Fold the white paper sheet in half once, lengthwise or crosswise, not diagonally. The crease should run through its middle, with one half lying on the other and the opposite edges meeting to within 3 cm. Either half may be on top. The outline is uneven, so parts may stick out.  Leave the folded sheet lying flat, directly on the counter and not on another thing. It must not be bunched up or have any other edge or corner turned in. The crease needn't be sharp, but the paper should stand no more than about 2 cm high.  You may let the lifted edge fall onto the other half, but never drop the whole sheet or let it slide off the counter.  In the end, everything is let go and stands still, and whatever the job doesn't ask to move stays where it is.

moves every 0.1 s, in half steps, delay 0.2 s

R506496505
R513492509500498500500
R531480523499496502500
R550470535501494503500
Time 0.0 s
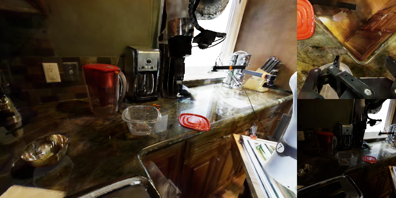C522 R530536360509598480474483405088e636438338

R574456552500490504500
R596446563502486505500
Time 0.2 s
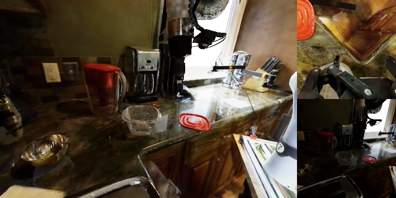C522 R531535361509598480475483405088e637438338

R615438573501484507493
R629436578503482508493
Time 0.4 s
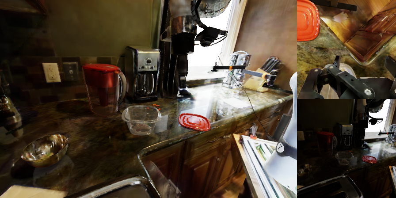C522 R537532366509598480477482404088e642439337

R636438581502482510492
R639442580502480510500
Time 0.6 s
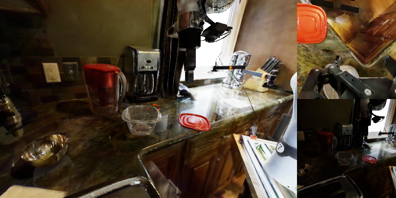C522 R542528371508598480480482404084e646439337

R639448580502480510495
R639452580503480508500
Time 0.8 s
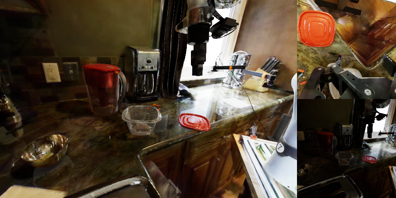C522 R552523377507598480484482403080e653441335

R637458580503480508500
R636460581501480507500
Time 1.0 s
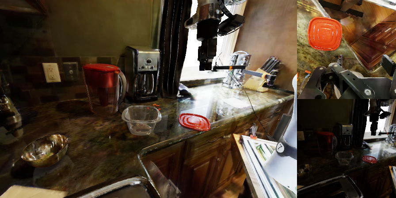C522 R561519384506598481488481402077e659443333

R636464581501480507495
R634466585501480507495
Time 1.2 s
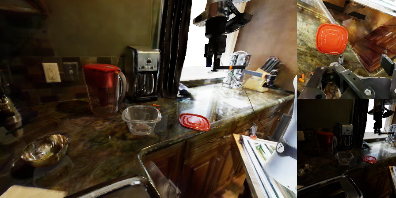C522 R571516391505598481493482402075e664444331

R633466587501480507493
R632464588501480507500
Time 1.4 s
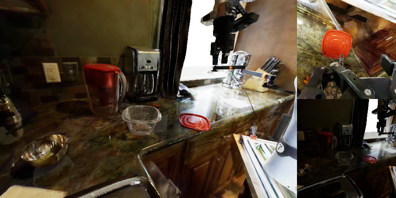C522 R581514397504598481497481402072e668446330

R631466590501480507495
R630470592501480507500
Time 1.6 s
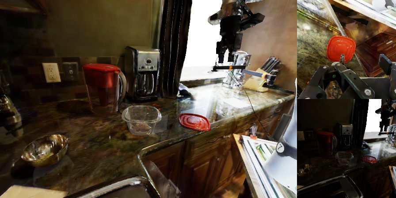C522 R591513404503598481502481402069e671448329

R632474593501480507500
R632478593502480505500
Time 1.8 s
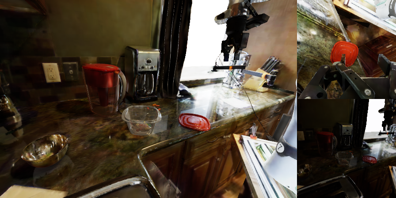C522 R601511410502598481506481402066e673449329

R632482593502480505495
R632486593500480504495
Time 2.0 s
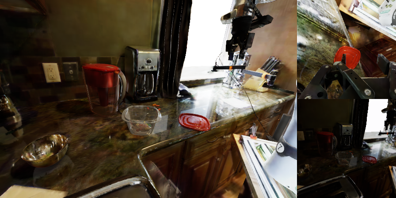C522 R610510417500598482511482402065e675450329

R631494595500480504493
R632498597499480502500
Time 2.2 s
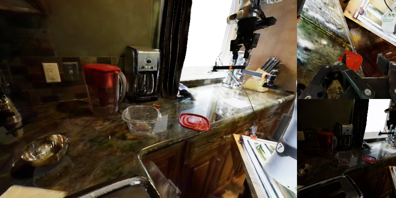C522 R620509424499598482515483403061e676450330

R629508598499480502495
R624512600499478502500
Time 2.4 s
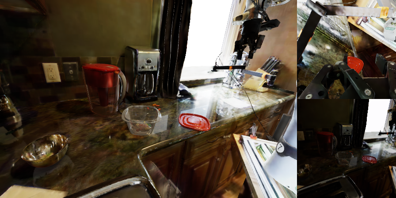C522 R633510432497598483521484404056e676451332

R619524600499478502500
R619532602502480501500
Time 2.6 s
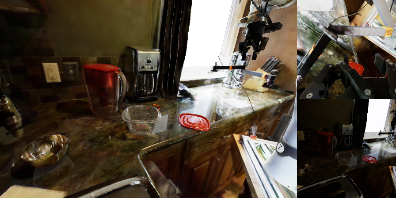C522 R640512436496598482524483404055e676450335

R612550601502480501494
R606562595504480502494
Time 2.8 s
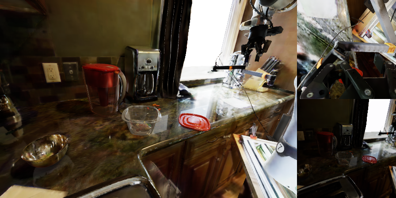C522 R649514443495598481529483406054e676450339

R594580584504480502493
R583592574504480502500
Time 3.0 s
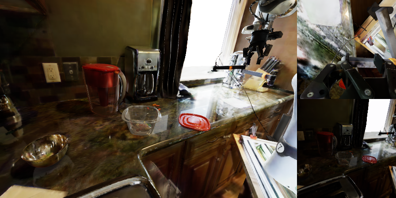C522 R658519449494598481533483407050e676451344

R562608559504482502500
R545618548504484502500
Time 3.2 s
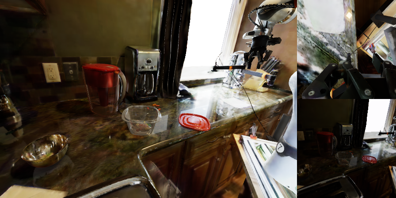C522 R665526454494598480537484408046e677452349

R523620534503486504500
R506624523504486505500
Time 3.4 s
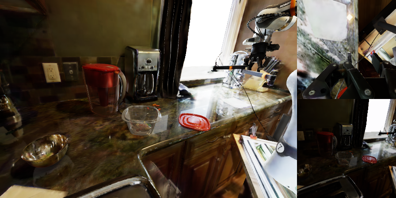C522 R670535457495598480540484410045e678453352

R494610512504490505500
R489598508504492505500
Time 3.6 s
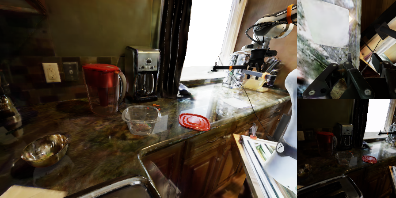C522 R672544459495598480542483411045e680455355

R487572507504494505500
R488552510505496503500
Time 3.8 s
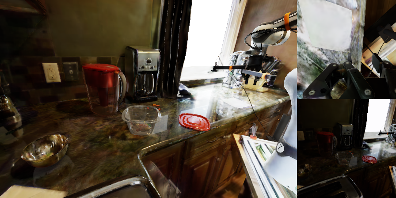C522 R672552459495598479544484412045e682457357

R492530512
R495516513
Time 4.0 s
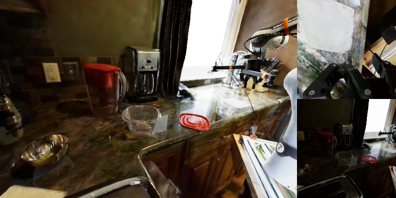C522 R671558458495598479546484413045e684459357

R499508515
R501506516
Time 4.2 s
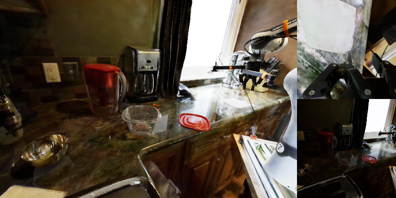C522 R670560458494598479547484413045e685459358

R501506516
R500506513
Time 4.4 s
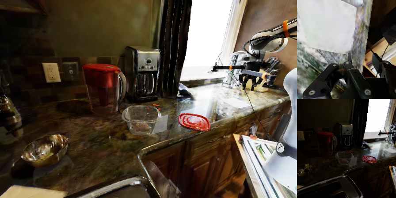C522 R670560458494598480547485413045e685459358

R500504509
R499502506
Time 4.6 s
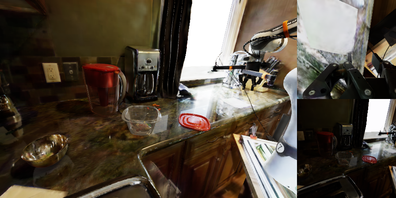C522 R670560459495598481547485413045e685460358

hold
hold
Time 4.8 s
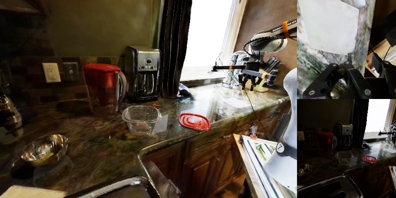C522 R670561459494598481547486413045e685460358

hold
R502496501
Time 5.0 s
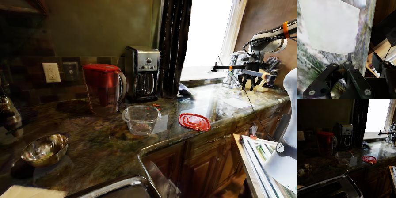C522 R670561460494598481547486413045e686460358

R502496501
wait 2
R501510498
R502520496
R504548493
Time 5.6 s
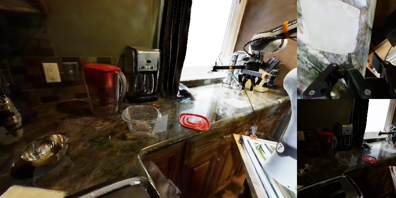C522 R670561460494598482547487413045e686460358

R505572491
R502596488
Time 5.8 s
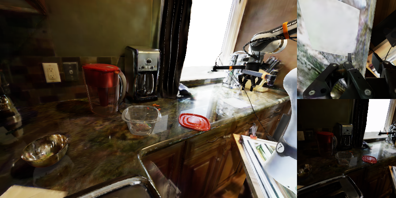C522 R671562460494598481547486413045e686461358

R499610484
R497606485
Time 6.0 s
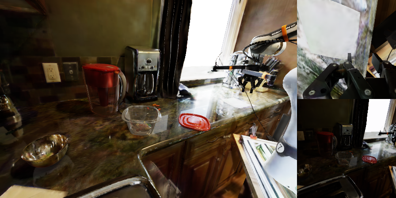C522 R672567460495598481546486413045e687462360

R496596487
R494572490
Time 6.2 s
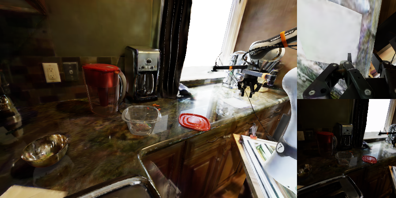C522 R672577459495598481547485413045e689465362

R494554495
R496534495
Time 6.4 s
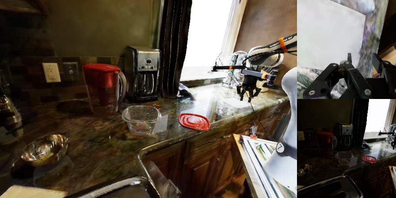C522 R672582458495598481547485413045e691467363

R497522496
R499512497502498501482
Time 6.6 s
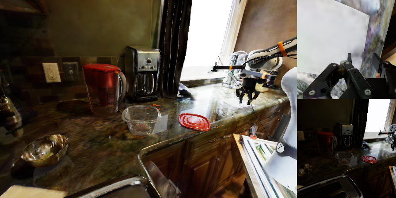C522 R672586458494598481547485413045e692469364

R500506496502498501482
R500504496503500499485
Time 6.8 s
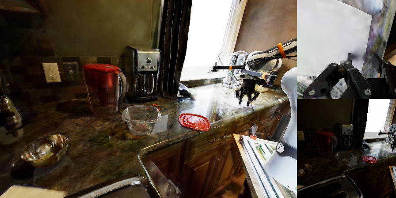C522 R672588458494598481547486413042e693470364

R502502496501500498494
R500502496
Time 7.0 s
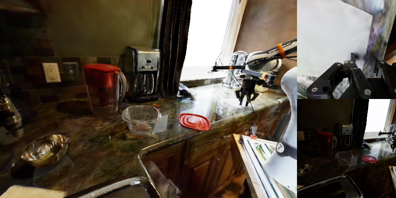C522 R672588458494598481547486413027e693470364

R500502496
R500502496
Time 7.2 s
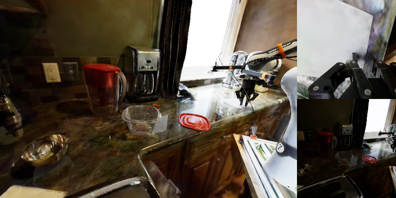C522 R672588458494598481547486413027e693470364

R502502496
R502500496
R502500496
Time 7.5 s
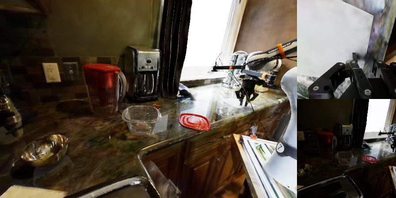C522 R671588458494598481547486413027e693470365

R502498496
R502498496500500500474
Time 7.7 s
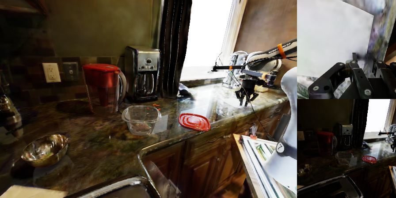C522 R671588458494598481547486413027e693470365

R503498495500500500474
R503498495500500500476
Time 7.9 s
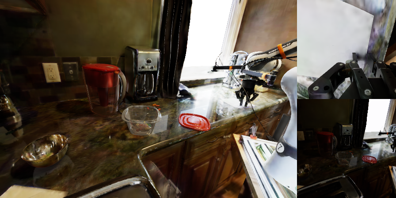C522 R671588458494598481547486413024e693470364

R499502497499500502486
R498500499501500503493
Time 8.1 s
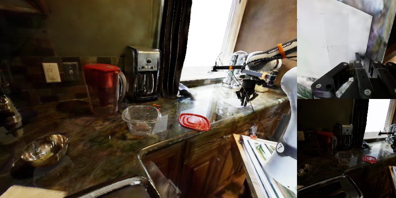C522 R672588458495598481547486413012e692470364

R500498500501500503493
R500498500501500503493
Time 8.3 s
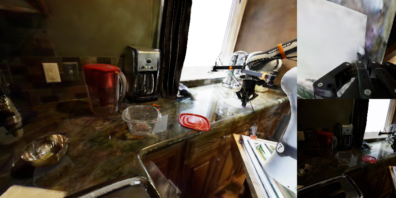C522 R672588457495598481547485413008e692470364

hold
hold
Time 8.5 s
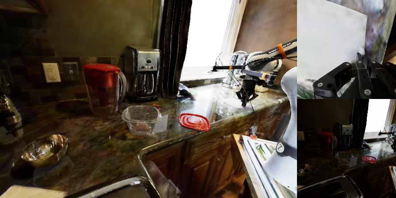C522 R672589457495598481547486413008e692470364

hold
R496498500
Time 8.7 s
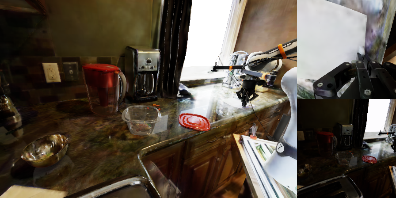C522 R672589457495598481546486413008e692470364

R496498500
R496498500
R496498500
R496498500
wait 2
R497490501
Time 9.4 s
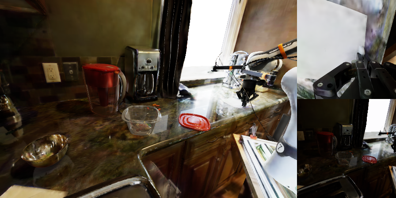C522 R672588457494598481547486413008e693470364

R499482502
R498458504
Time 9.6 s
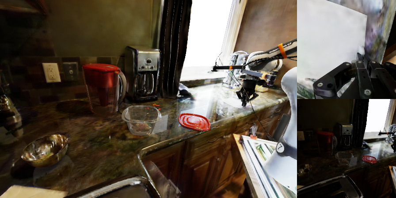C522 R672588457494598481547486413008e693470364

R500440504497500496493
R498422508497498494493
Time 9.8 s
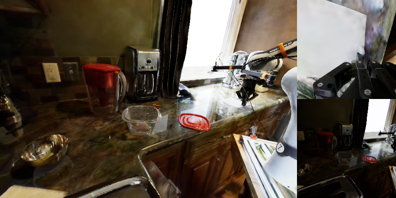C522 R671587458493598482547488413008e693469363

R500410513496498491493
R499408524495498488493
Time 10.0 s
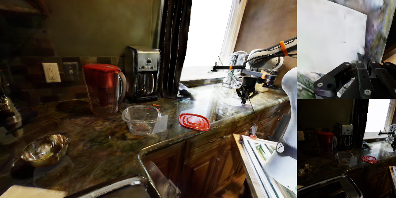C522 R670583459492598483547489412008e692469362

R497408532494498486493
R490420545492498485493
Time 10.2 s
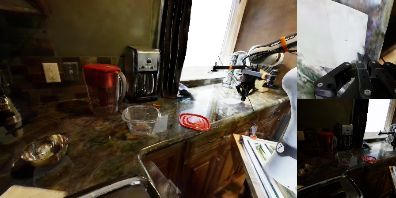C522 R668575461492598483547489413008e691467361

R482430556491498482493
R474452568490498479493
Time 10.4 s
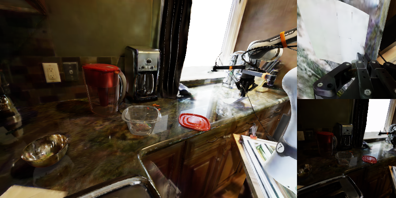C522 R668571462494598483548488413008e689466362

R469470574490500479493
R472498571490504479493
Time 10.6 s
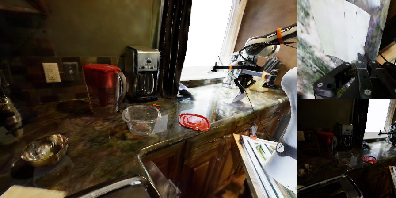C522 R666566466496598483549487414008e687465365

R478520569492504480493
R488540562494504481493
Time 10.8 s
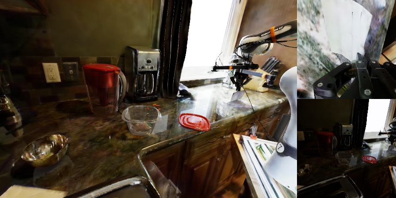C522 R662565471499598481550484415008e684465371

R496554556494504481493
R496558552495506484493
